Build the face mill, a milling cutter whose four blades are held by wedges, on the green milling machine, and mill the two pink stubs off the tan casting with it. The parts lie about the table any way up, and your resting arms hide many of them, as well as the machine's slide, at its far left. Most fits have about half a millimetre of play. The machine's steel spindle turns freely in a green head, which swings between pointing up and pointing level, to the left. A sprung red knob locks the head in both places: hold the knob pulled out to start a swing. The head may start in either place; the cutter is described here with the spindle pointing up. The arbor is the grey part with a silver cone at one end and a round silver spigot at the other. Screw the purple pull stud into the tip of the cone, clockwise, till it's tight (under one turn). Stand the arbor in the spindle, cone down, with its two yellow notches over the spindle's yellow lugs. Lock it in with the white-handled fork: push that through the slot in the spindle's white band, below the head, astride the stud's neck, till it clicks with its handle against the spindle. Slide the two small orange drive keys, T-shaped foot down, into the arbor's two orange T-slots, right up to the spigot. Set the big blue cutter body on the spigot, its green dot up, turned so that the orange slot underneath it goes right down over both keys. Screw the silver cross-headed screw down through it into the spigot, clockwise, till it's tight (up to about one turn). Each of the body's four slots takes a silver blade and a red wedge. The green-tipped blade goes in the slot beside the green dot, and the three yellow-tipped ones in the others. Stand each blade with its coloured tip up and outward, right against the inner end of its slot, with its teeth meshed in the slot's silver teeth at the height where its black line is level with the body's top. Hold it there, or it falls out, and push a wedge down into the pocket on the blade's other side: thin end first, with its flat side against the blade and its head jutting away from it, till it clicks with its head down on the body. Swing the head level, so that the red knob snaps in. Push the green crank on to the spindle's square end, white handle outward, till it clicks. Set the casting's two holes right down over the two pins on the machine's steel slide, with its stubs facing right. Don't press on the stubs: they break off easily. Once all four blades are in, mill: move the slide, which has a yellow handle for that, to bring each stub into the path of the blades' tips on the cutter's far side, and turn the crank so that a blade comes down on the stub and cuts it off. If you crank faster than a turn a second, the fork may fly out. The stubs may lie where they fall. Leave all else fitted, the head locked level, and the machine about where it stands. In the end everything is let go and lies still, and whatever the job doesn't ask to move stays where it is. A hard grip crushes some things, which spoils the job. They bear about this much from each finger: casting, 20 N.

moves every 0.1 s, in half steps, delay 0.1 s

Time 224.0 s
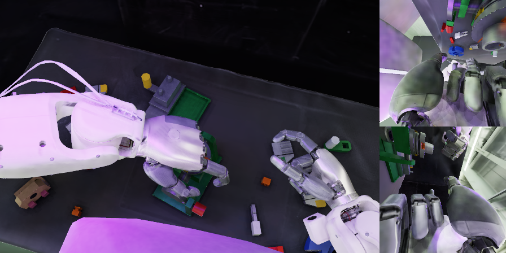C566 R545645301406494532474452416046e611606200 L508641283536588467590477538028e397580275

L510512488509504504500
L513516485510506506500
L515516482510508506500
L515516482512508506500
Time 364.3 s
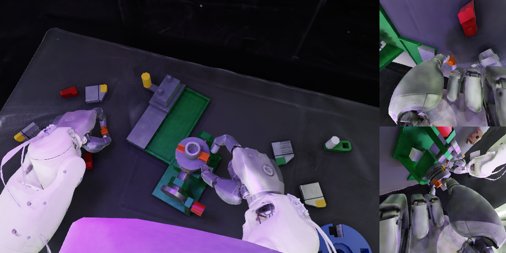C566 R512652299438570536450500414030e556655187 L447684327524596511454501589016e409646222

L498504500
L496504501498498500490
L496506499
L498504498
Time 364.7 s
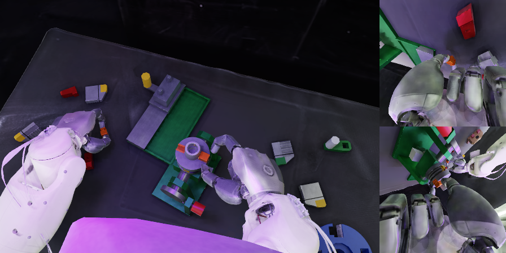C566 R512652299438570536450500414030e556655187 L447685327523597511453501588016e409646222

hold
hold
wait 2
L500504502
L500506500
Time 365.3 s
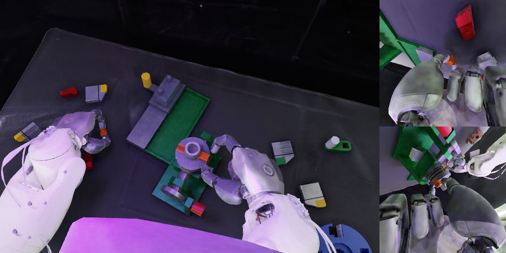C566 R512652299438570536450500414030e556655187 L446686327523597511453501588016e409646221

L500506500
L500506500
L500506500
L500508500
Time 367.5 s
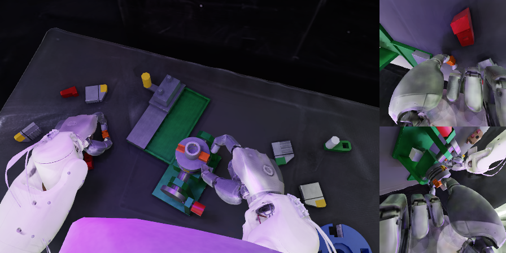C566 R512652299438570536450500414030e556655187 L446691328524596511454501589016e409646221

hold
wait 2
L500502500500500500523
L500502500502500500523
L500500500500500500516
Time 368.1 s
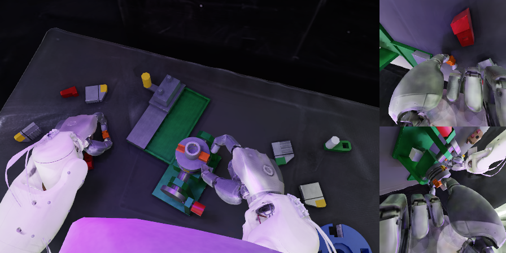C566 R512652299438570536450500414030e556655187 L446691327524596511454502589025e409646222

hold
hold
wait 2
L491466496
L484434491
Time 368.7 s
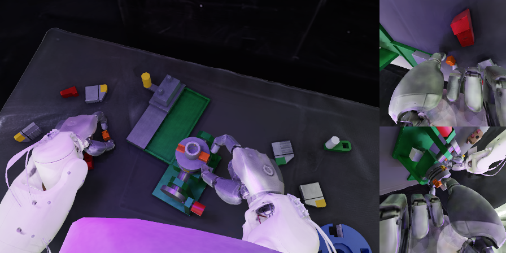C566 R512652299438570536450500414030e556655187 L446691327524596511454502589034e409646222

L488458494503514505500
L499488496505530511500
L502496498505534515500
L502496498505534515500
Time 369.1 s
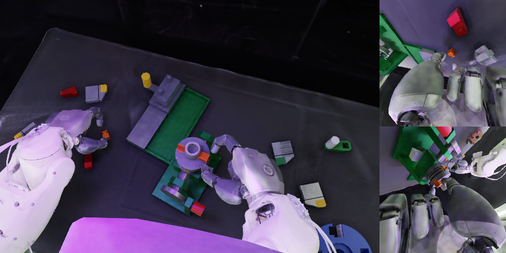C566 R512652299438570536450500414030e556655187 L445682326522597510464499593034e403643222

L502496498503534514500e434444535
L500496498503534514500e433436542
L496494499505534515500
L500494500505534513500
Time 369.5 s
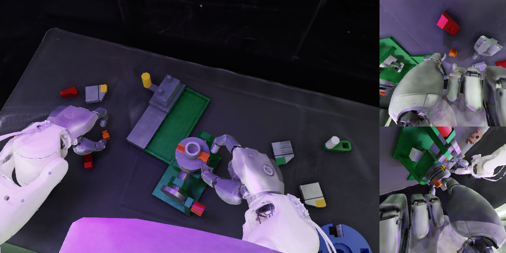C566 R512652299438570536450500414030e556655187 L445681325513599508493492599034e390631229

L502496500505534513500e462442539
L502494498505534515500e463436543
L498492500505532515500
L500494500505532513500
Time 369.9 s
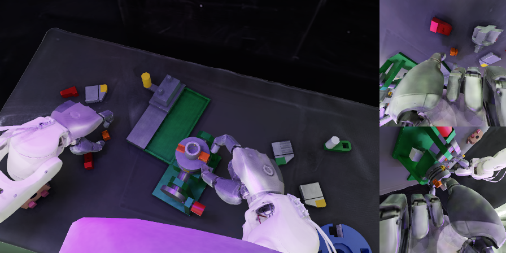C566 R512652299438570536450500414030e556655187 L446681325506599509517490598034e383621235

L502496498505534513500e483452533
L502494500505534513500e484448536
L497490503505534513500
L500492500505534513500
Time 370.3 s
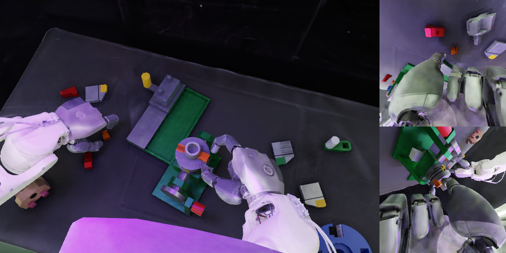C566 R512652299438570536450500414030e556655187 L447680324498599513546489588034e380612242

L502496498505534513500
L504496499505534513500e498468527
L502496500505532513500e497448540
L499490504505532515500
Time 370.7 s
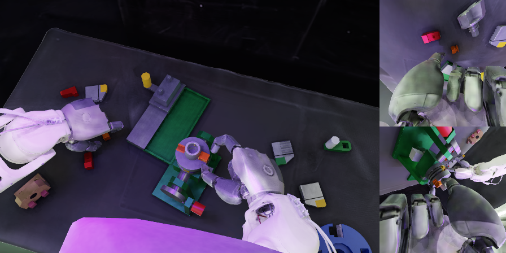C566 R512652299438570536450500414030e556655187 L448680323492598517568492573034e380607247

L499496504504520509500
L498500509503508503500
L497506505500504502500
L500504502500504502500
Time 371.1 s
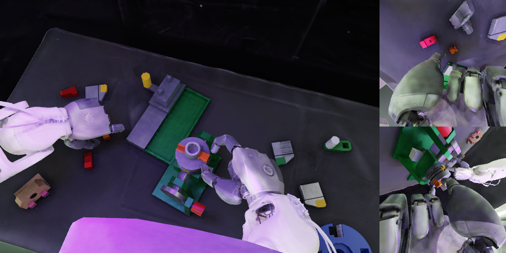C566 R512652299438570536450500414030e556655187 L448680324489597520577495563034e380601252

L500506500500506502500
L501504504
L499504504502504502500
L500506502500506502500
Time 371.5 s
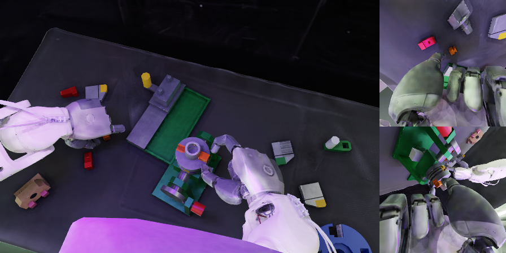C566 R512652299438570536450500414030e556655187 L448681324489597521579496561034e381600254

L499504504500504502500
L500506502500504502500
L498506502502504502500
L498504502502504502500
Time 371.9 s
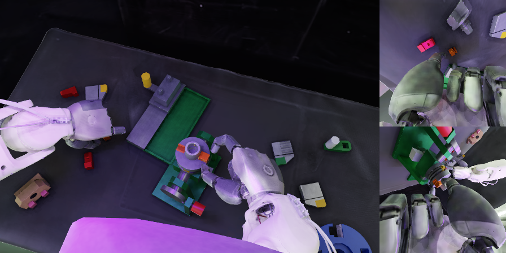C566 R512652299438570536450500414030e556655187 L448682325488597522582497558034e382598256

hold
hold
hold
hold
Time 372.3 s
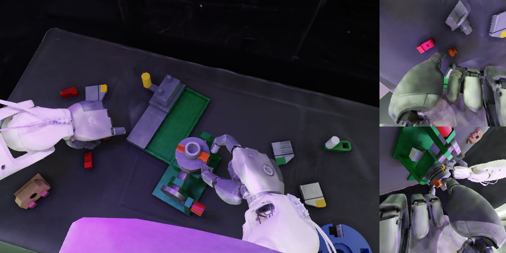C566 R512652299438570536450500414030e556655187 L447683325488597523582497557034e382598256

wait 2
L500506502
L499510504500502500500
L499510504500504500500
L500510502
L500510502500504500500
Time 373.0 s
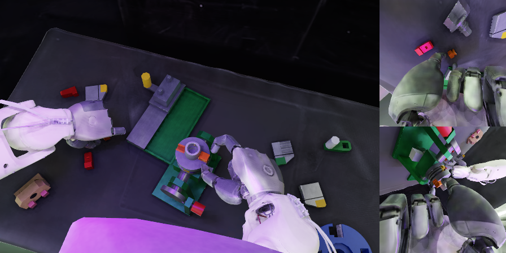C566 R512652299438570536450500414030e556655187 L447685326488597523583497556034e383598258

L500508502e507488515
L500506502e507486515
L499502506
hold
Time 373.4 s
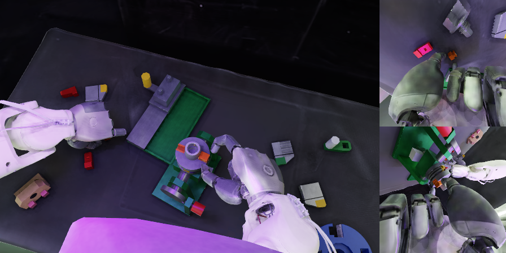C566 R512652299438570536450500414030e556655187 L447687326488597523584497554034e384596260

L500504500
L500506500
L500508500e507488515
L500508502e510486516
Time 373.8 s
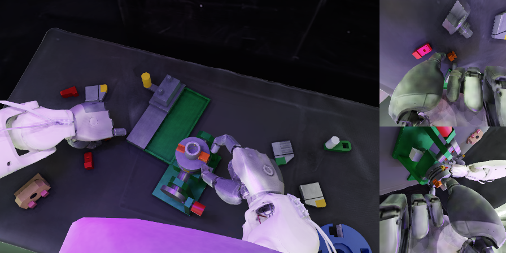C566 R512652299438570536450500414030e556655187 L447688326488597523584497554034e384596260

L501502506
L500504502
L500506502
L500508500
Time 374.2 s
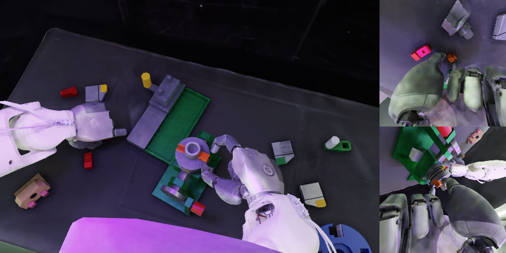C566 R512652299438570536450500414030e556655187 L447689327489597524584497554034e386594262

L500506500e509486514
Le507486513
L501496506
hold
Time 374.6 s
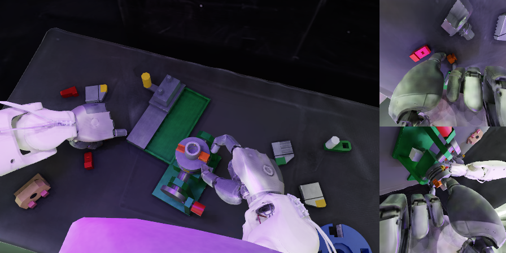C566 R512652299438570536450500414030e556655187 L447690327489597523584497554034e387593264

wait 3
L500502500
L500504500
hold
L500502500e509486512
L500504500e510484516
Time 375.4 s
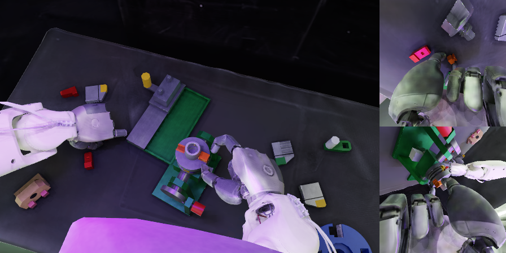C566 R512652299438570536450500414030e556655187 L447690327489597523584497554034e387593264

L500500500
L500500500
L500498500
L498498498
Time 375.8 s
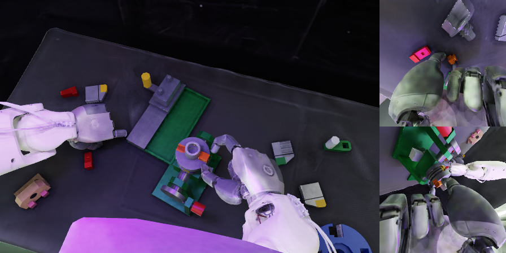C566 R512652299438570536450500414030e556655187 L447690327489597523584497554034e388591266

hold
hold
hold
L500500502498500500464
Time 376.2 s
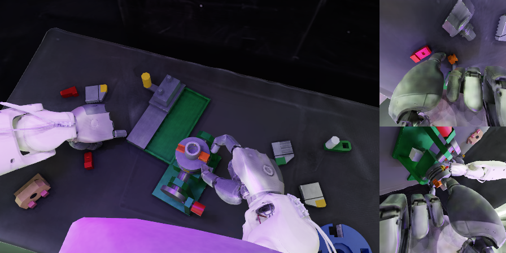C566 R512652299438570536450500414030e556655187 L447690327489597523584497554034e388591266

L500500502498502500464
L500498502500502500489
L500498502500500500490
L500500502498500500490
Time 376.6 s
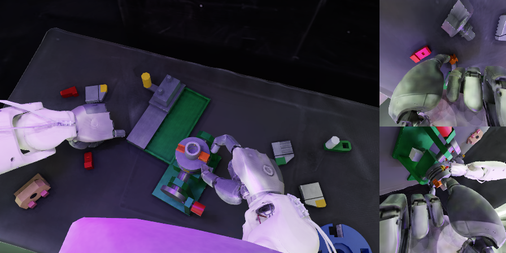C566 R512652299438570536450500414030e556655187 L447690327489597523584497554013e388591266

hold
hold
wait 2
L505460497495498495490
L513422495490494490490
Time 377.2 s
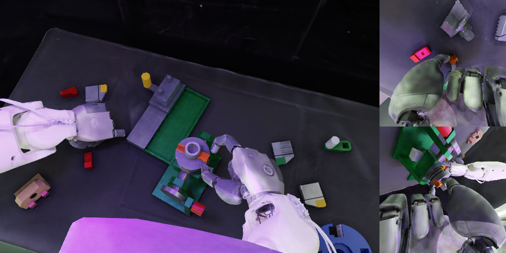C566 R512652299438570536450500414030e556655187 L447689327489597521584498554013e388591266

L518434496484490483490
L525460490479488478490
L526472488476486477490
L526476488476486477490
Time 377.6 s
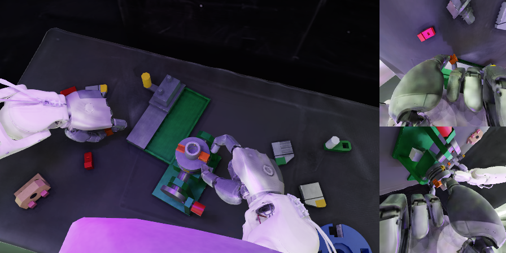C566 R512652299438570536450500414030e556655187 L452677325502600507579494561013e385587263

L526480488477488479490
L526480488475488479490
L528480488474488477490
L528480488476488477490
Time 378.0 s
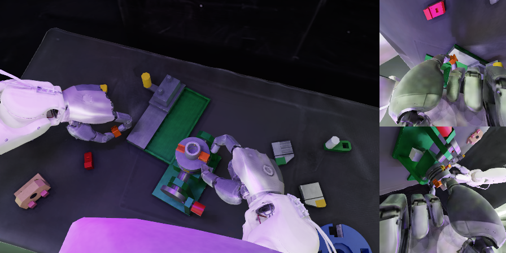C566 R512652299438570536450500414030e556655187 L457672323520598490571493570013e385588263

L528480488476488477490
L528480488476488477490
L528480488474488477490
L528480488474488477490
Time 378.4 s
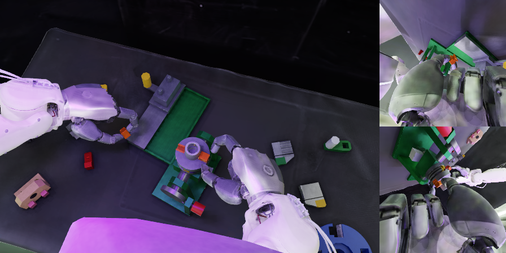C566 R512652299438570536450500414030e556655187 L464667320539589475563494577013e386590264

L530480487476486477490
L528480486476486477490
L528480486474488477490
L528480488474488477490e505504505
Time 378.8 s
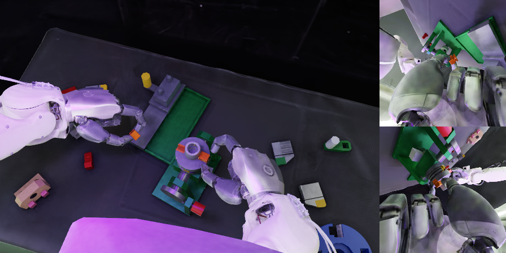C566 R512652299438570536450500414030e556655187 L470663318557574465554499584013e386592264

L528480488476488477490
L530478489476488477490
L530480487476488477490
L528480486476488477490
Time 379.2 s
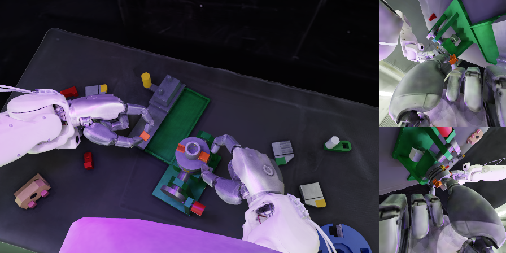C566 R512652299438570536450500414030e556655187 L475659315570558459547505588013e387593264

L528480486476488477490
L532478487476488477490
L525488490484492485490
L513496493492496494490e498516492
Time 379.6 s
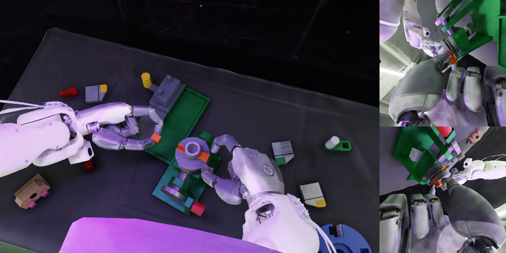C566 R512652299438570536450500414030e556655187 L482654312584535458540514591013e387596264

L509498496e496514493
L507502494498498498490
L509498496497498497490
L509498496
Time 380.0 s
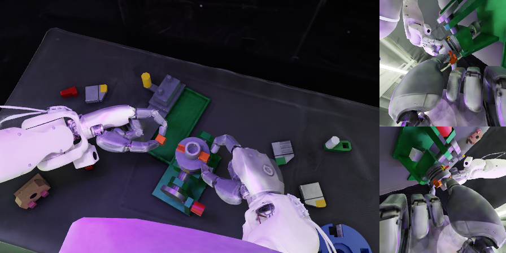C566 R512652299438570536450500414030e556655187 L484654311585531458539516591013e387598263

L507498496498500498490
L505498497
L507500496498498498490
L508500498e498514492
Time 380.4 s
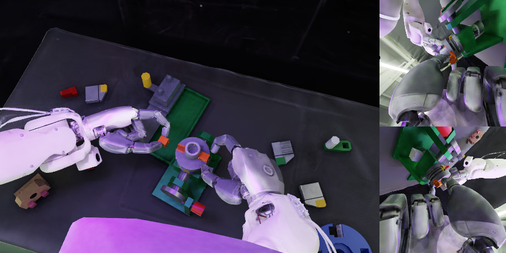C566 R512652299438570536450500414030e556655187 L486653310586530458538517591013e387598263

L506500499498500498490e498514492
L503502495495500497490
L505498497
L507498496
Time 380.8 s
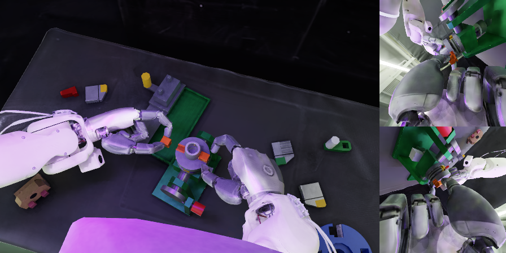C566 R512652299438570536450500414030e556655187 L487653310587527458538518591013e387600262

L508498498498498498490
L506498499
L505500497498498498490
hold
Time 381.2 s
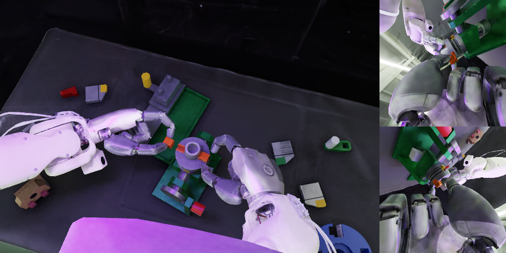C566 R512652299438570536450500414030e556655187 L488652309587526459537519591013e387601262

Le499510494
Le499508494
hold
hold
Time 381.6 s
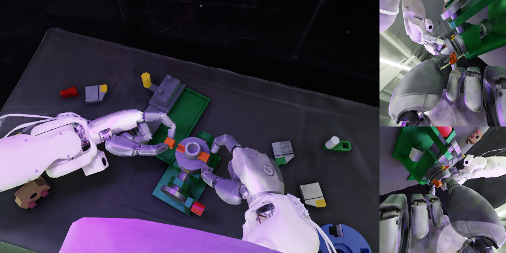C566 R512652299438570536450500414030e556655187 L489652309588525459537519591013e387602261

hold
hold
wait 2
L502500500493500504490
L506500501485502505490
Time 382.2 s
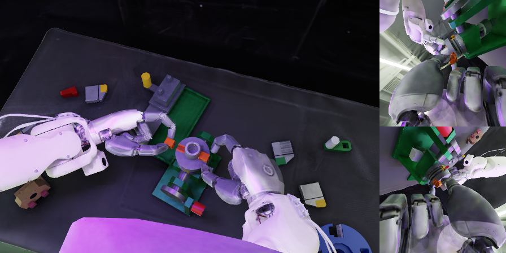C566 R512652299438570536450500414030e556655187 L489653309587525459537520591013e387602261

L504498501491502504490
hold
hold
hold
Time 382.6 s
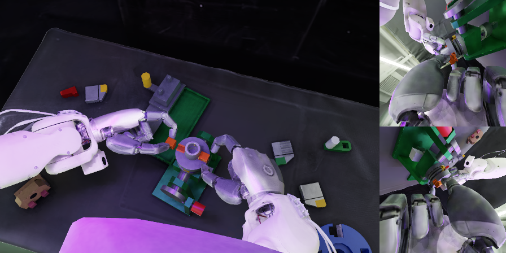C566 R512652299438570536450500414030e556655187 L489652309587525457537526589013e387601262

hold
L504500499
L505500497
L507500496
L506500499
L505500497
L505500497
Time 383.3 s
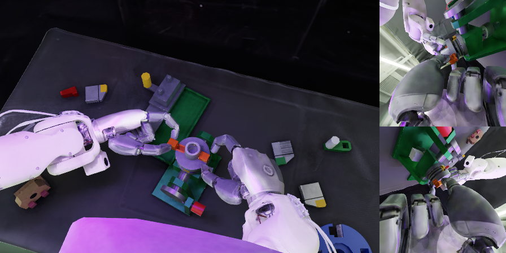C566 R512652299438570536450500414030e556655187 L491652309587525457537526589013e387601262

L507500496
L506500499
L505500497
L507500496
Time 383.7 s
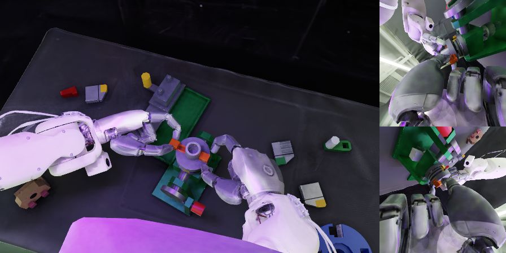C566 R512652299438570536450500414030e556655187 L491652308587525457537526589013e388601262

L500500500
L500500500
hold
hold
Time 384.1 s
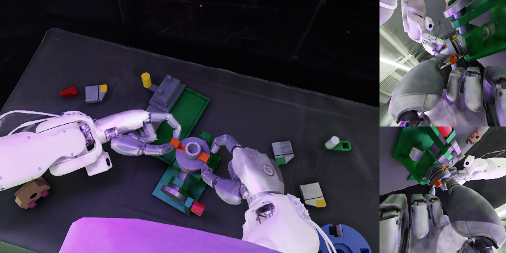C566 R512652299438570536450500414030e556655187 L492652309587525457537526589013e388601262

hold
L503500497
L505500497
L507500494
L500500500
L500500500
hold
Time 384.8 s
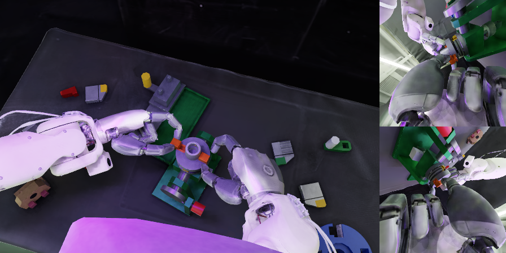C566 R512652299438570536450500414030e556655187 L492652309587525457537526589013e388602263

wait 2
L503500497
L505500497
L507500494
L500500500
L500500500
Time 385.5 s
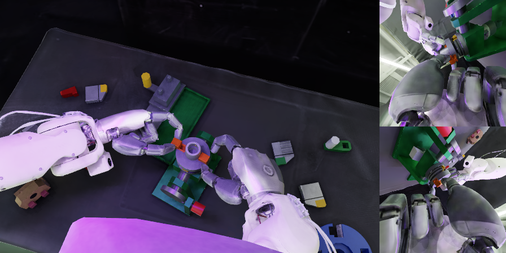C566 R512652299438570536450500414030e556655187 L492652309587526457536526590013e388602263

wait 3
L503500497
L505500495
L507500494
L500500500
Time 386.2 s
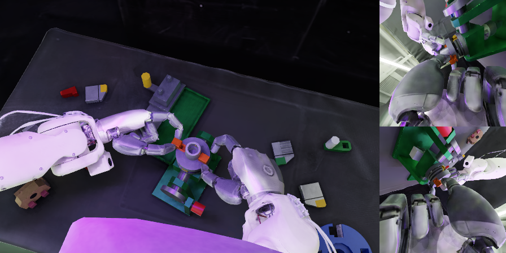C566 R512652299438570536450500414030e556655187 L493652309587526457536526590013e388602263

hold
hold
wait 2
L502500498500500500521
L502500500500500500521
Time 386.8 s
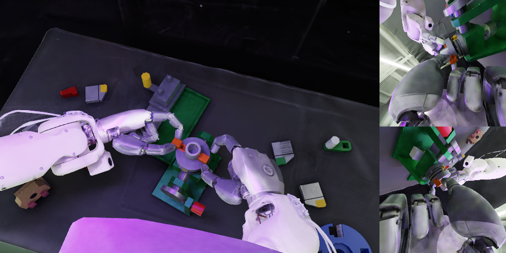C566 R512652299438570536450500414030e556655187 L493652309587525457537526589014e388602263

L502500500500500500515
hold
hold
hold
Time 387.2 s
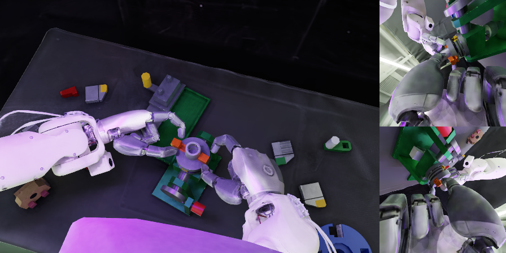C566 R512652299438570536450500414030e556655187 L493652308587525457537526589030e388602263

hold
L497500503
L493500504
L491500504
L493500504
L493498504
L492498502
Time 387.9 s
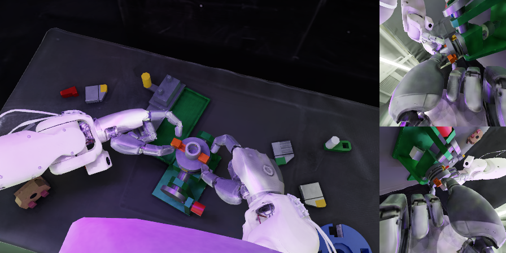C566 R512652299438570536450500414030e556655187 L491653309587525457537526589030e388602263

L494500501
L495500503
L493500504
L493498504
